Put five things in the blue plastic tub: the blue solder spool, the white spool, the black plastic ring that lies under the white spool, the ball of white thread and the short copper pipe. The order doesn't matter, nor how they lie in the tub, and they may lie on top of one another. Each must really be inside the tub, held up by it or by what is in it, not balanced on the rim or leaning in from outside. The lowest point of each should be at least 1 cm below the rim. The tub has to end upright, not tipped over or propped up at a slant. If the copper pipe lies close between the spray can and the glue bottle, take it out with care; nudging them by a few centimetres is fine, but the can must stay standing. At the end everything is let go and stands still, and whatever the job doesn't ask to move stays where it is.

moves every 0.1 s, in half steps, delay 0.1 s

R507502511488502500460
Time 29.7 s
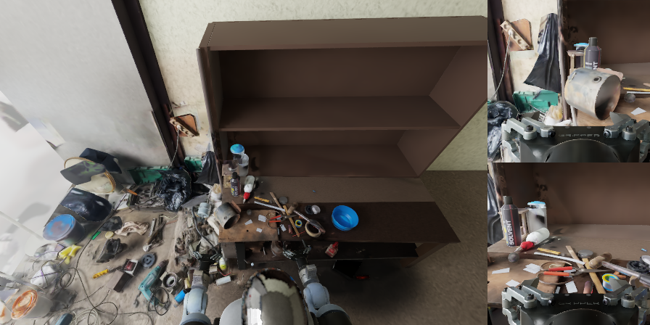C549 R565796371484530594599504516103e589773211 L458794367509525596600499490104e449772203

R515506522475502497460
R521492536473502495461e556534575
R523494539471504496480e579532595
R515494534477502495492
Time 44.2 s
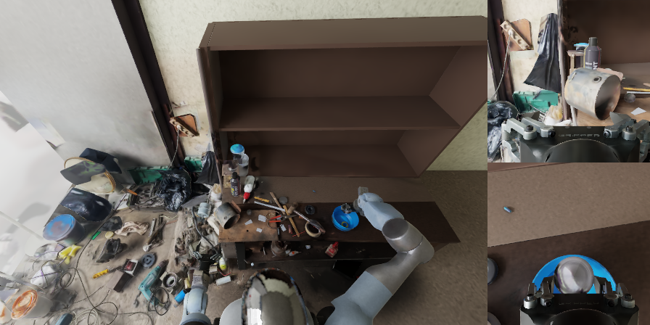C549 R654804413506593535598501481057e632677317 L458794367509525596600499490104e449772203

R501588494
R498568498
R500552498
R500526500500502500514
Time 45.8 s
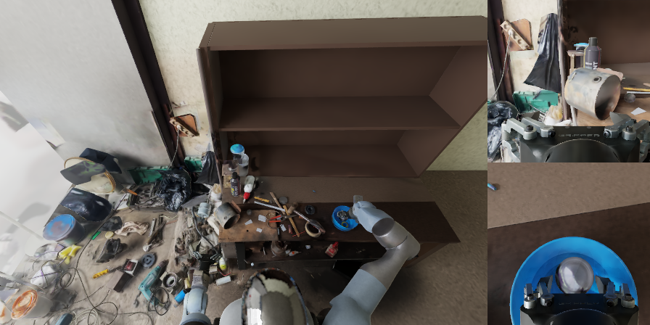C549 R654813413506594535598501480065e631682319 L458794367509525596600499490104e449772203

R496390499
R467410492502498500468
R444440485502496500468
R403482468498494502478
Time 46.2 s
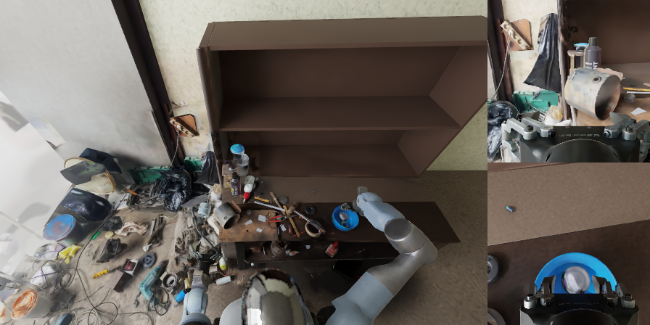C549 R649795412507593535598500481040e632671313 L458794367509525596600499490104e449772203

R382502463498492502494
R365512457496490502500
R368510459496490502500
R366510461498490502500
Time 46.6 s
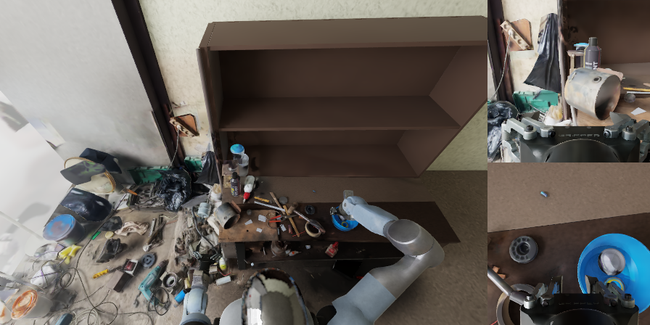C549 R625796404505594534599500486034e630665311 L458794367509525596600499490104e449772203

R368512461498490502500
R368512459498490502500
R370512460498492500500
R371520456496492501500e495520523
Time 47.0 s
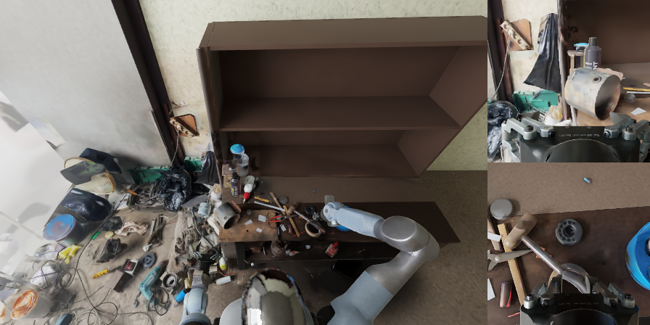C549 R600798397503594534600500490034e626663314 L458794367509525596600499490104e449772203

R371526456496492502500e499534526
R382532461
R395536465
R426530473e494540531
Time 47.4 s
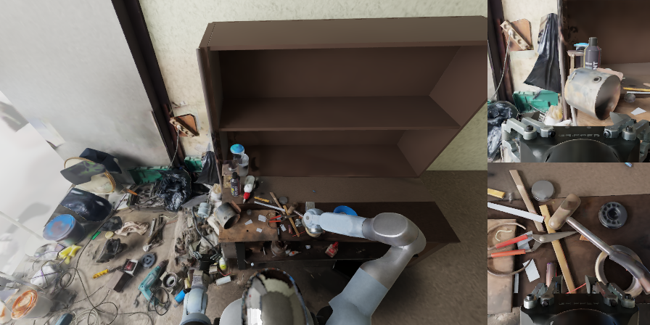C549 R577804390501594533600501493034e623667320 L458794367509525596600499490104e449772203

R451522480e512546517
R475512491
R490504497
hold
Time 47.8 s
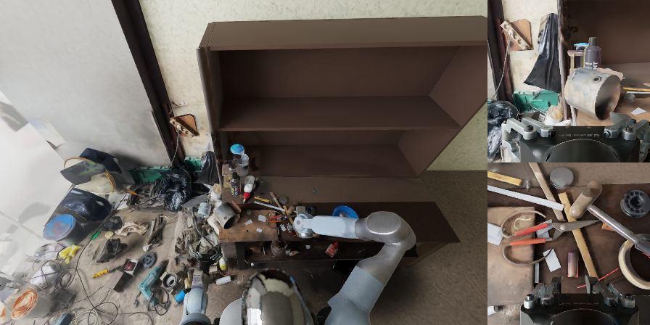C549 R570807388501595532600501494034e622672324 L458794367509525596600499490104e449772203

hold
R502522512
R503546522
R503556524e501556524
R503554524e509562519
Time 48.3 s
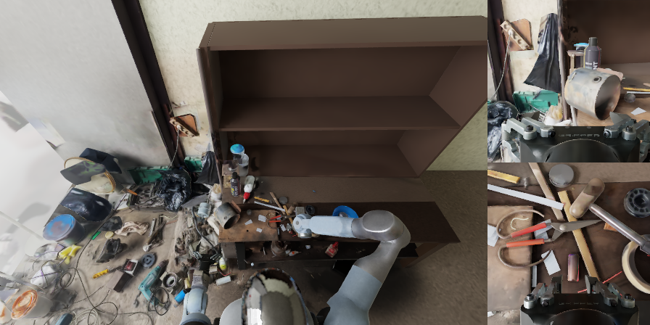C549 R570814391501595532600501495034e621677327 L458794367509525596600499490104e449772203

R502546516
R504536514
R499518510502500500465
R501504506502500500465e506514499
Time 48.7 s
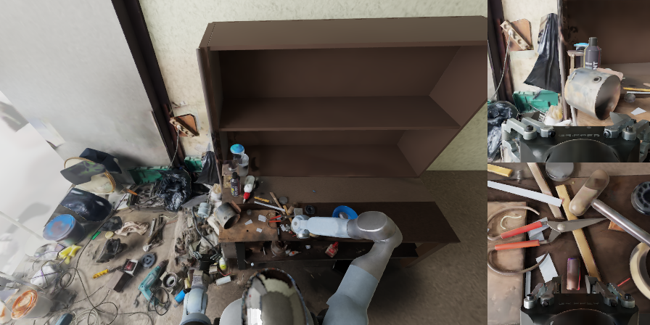C549 R571821393501595532600501494023e621684330 L458794367509525596600499490104e449772203

R498500502500500500477e508510497
R500500500500500500481
R500500500500500500481
R502500500500500500481
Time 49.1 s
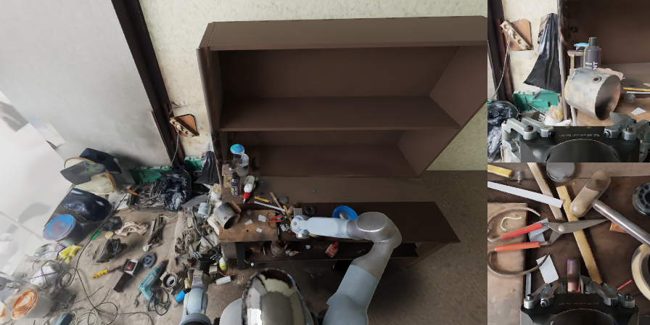C549 R571821394501595532600501494019e622684329 L458794367509525596600499490104e449772203

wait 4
R500468500
R502438502
R521420509500498502490
R539418509499496504490e564486435
R580440514497496506490e578508419
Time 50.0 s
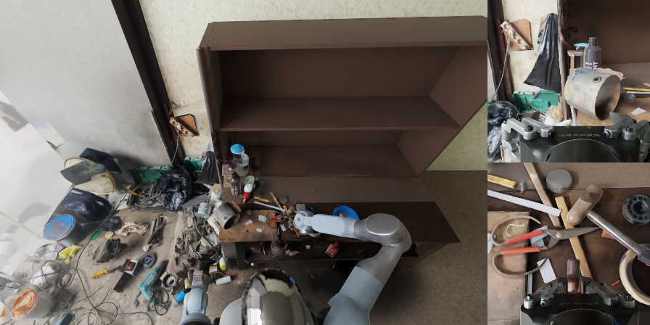C549 R576808394500595531600501496019e629680321 L458794367509525596600499490104e449772203

R605460519495494511490
R624472524495494509490
R630472526495494509490
R622474525495496509490
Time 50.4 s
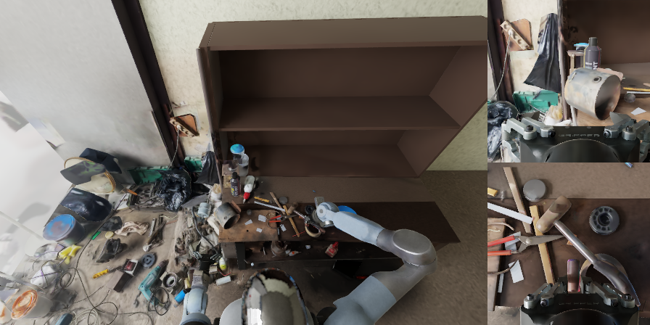C549 R597801396491596526600509504019e639680309 L458794367509525596600499490104e449772203

R620474525495498509490
R610478522495496507490e455426526
R616478523496496501490e452440534
R616488521496496502490
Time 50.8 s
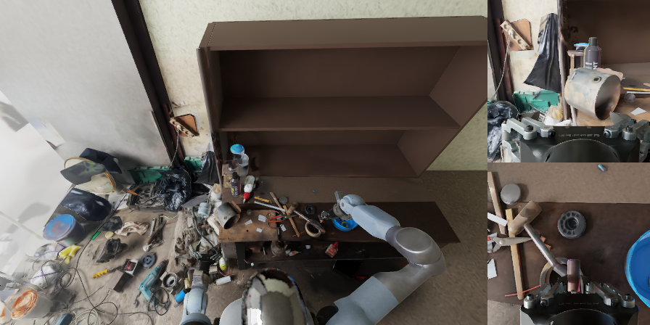C549 R618798400483596521598516507019e637675309 L458794367509525596600499490104e449772203

R618494521497496504490
R609502518495498505490e475520544
R599504517496496502490e472526550
R575502517
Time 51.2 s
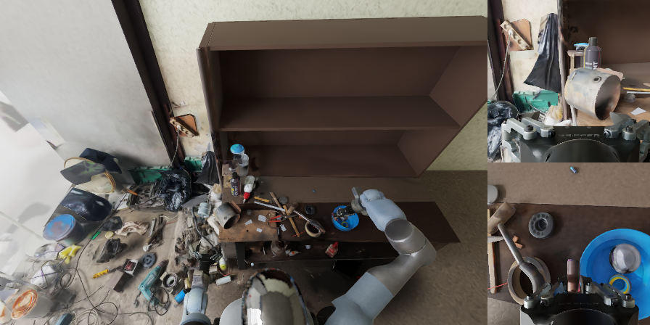C549 R637797403477596517597522511019e633676315 L458794367509525596600499490104e449772203

R556502511498500498490
R523500507e485510522
R509500505e488500514
hold
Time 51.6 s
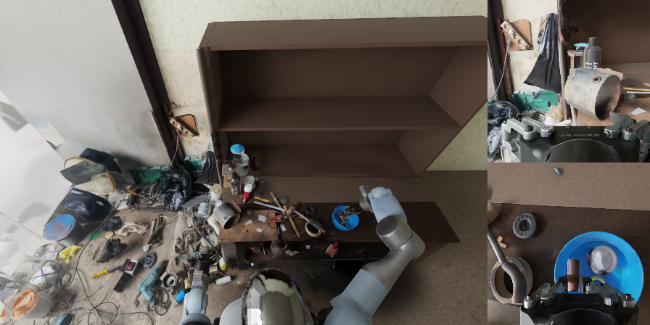C549 R644797404478596516597521511019e630679320 L458794367509525596600499490104e449772203

hold
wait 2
R498528500
R496556499
R497574494
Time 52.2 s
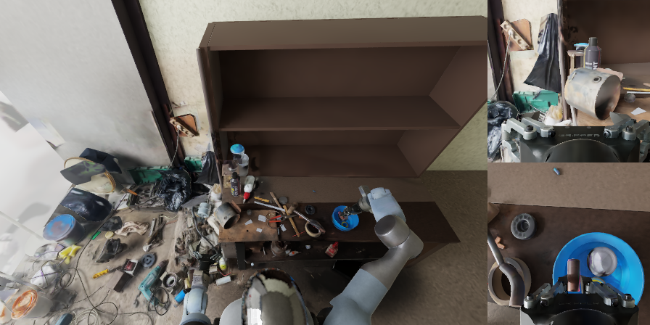C549 R644803404477596516597521511019e629682322 L458794367509525596600499490104e449772203

R500574498
R502558502e483536528
R502544502e481526525
R504522499500498498514
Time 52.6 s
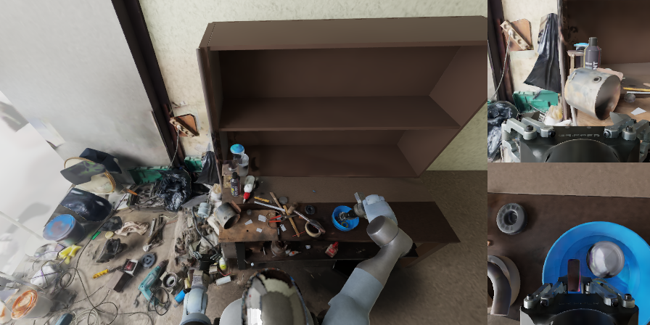C549 R643815404477596516597521511019e628689325 L458794367509525596600499490104e449772203

R504508498500500500509
R502500500500500500507
hold
hold
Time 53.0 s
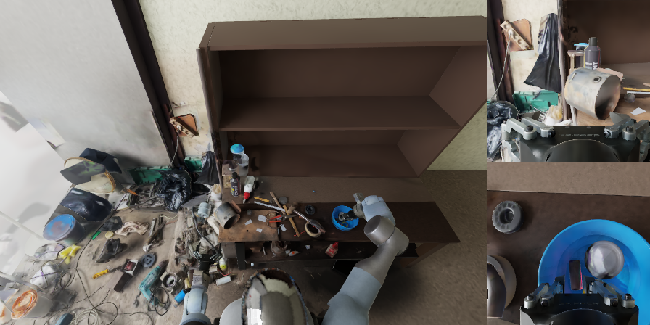C549 R644816404477596516597521511027e627689326 L458794367509525596600499490104e449772203

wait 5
R500470500
R500440500
R495412507
R491402505
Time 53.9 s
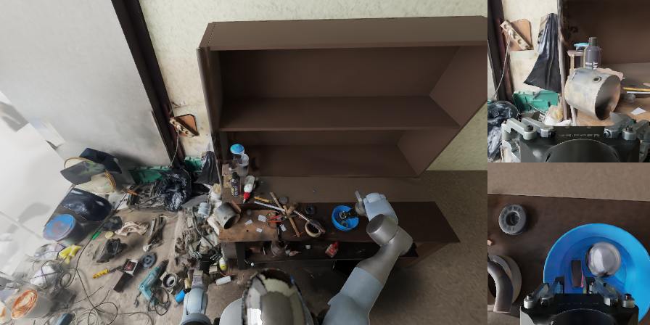C549 R644806404478596515597521512027e627683324 L458794367509525596600499490104e449772203

R471428512504504498540
R456458520507506495540
R424494524509508493540
R410512534511510489523
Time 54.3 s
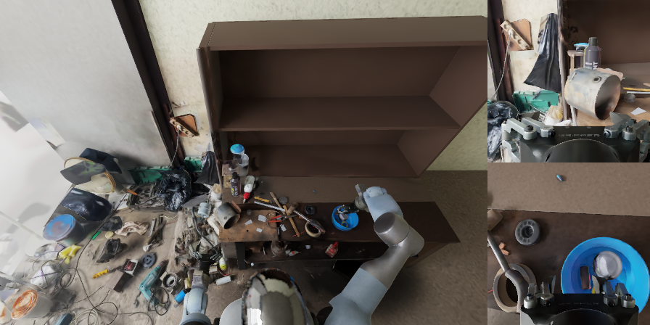C549 R638797408484596521599515506068e626673321 L458794367509525596600499490104e449772203

R386526535511510489511
R382530537513512488500
R389530532513510488500
R399530529511508489500e452498536
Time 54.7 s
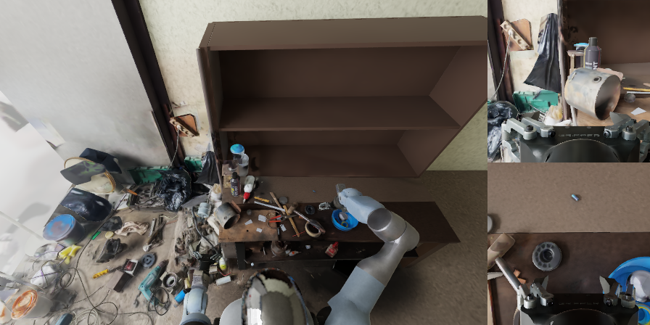C549 R617801418496595532600505498078e620670324 L458794367509525596600499490104e449772203

R426524518505506493500e465506529
R447518511503504496500
R481508507
R488504500
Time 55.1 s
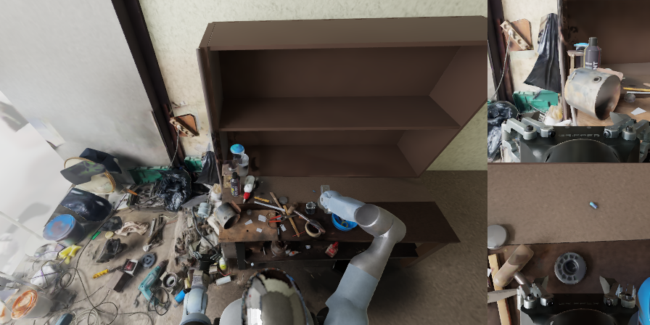C549 R606805421501593536600501495078e615670329 L458794367509525596600499490104e449772203

hold
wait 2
R501526510
R505552520
R503562522
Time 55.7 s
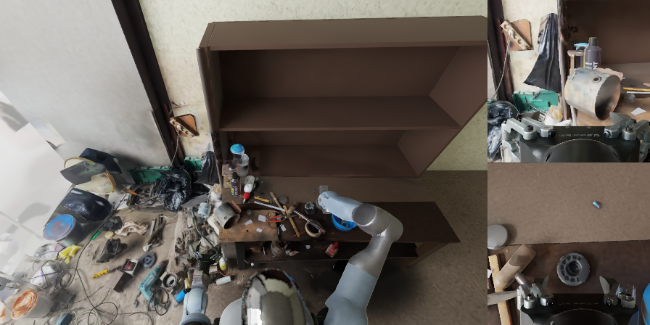C549 R606810422501593536600501494078e614674331 L458794367509525596600499490104e449772203

R503556526e507562519
R499544524e512556513
R502538516
R503520508500500500460
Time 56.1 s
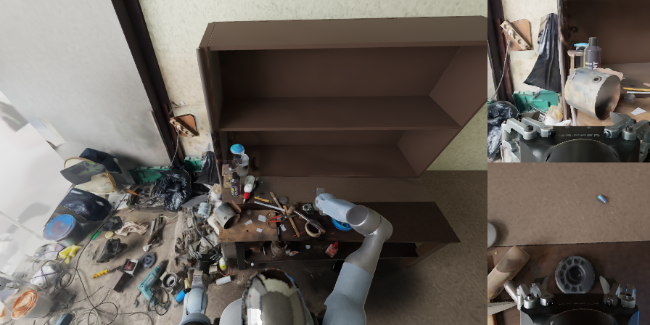C549 R607820426501593536600501494078e614684335 L458794367509525596600499490104e449772203

R501506504500500500460
R497498504500500500460
R496498502500500500460
R498500500500500500460
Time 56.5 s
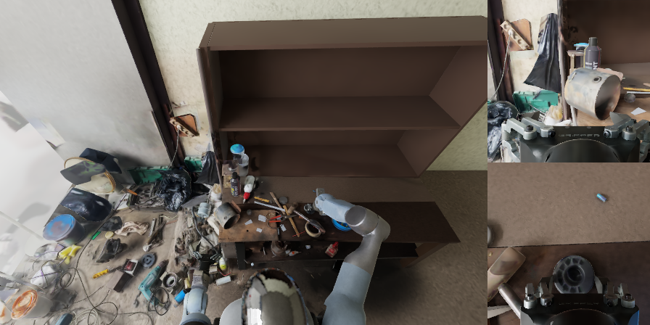C549 R607821427501593536600501494063e613685336 L458794367509525596600499490104e449772203

R498500500500500500460
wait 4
R500466500
R502434500
R530404496
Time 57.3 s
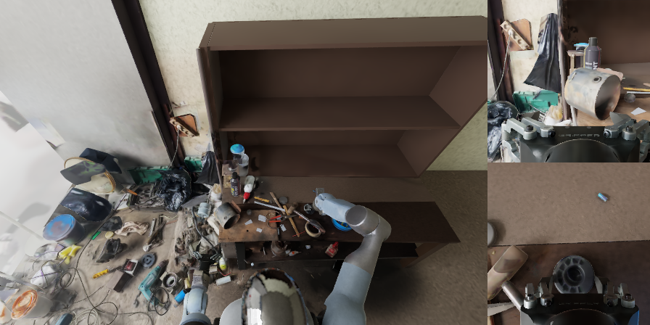C549 R606815427501594535600501494063e616682333 L458794367509525596600499490104e449772203

R556400485e553446441
R593424470e566464433
R608444464
R626472458
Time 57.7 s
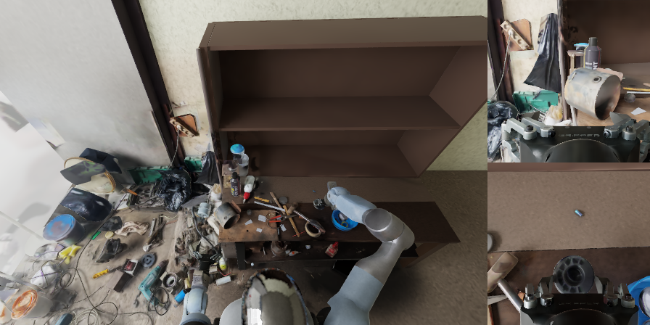C549 R623799422501593536600501495063e625674322 L458794367509525596600499490104e449772203

R628488459
R624498460
R616500465
R585500475
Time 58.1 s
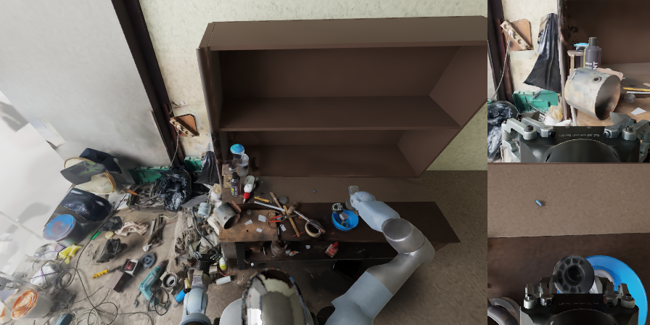C549 R646799413501594535600501495063e633674314 L458794367509525596600499490104e449772203

R560500484
R528496494e494494503
R512498498e491492507
R504498499
